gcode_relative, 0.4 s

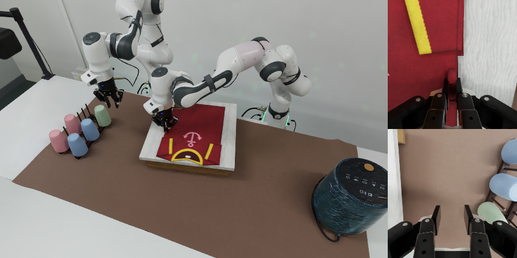R 518 -373 259, -1 0 -100, 28 -96 0, 36. L 472 -126 130, 0 0 -100, 17 -99 0, 12. Camera 1245 288 1047, -65 -22 -73, -33 95 0

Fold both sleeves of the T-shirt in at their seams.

T1 G91 G1 X0.0 Y0.0 Z0.0 A0.0 B0.0 C0.0 S36.2
T2 G91 G1 X-4.5 Y28.0 Z51.6 A-4.1 B-0.9 C-0.1 S0.3
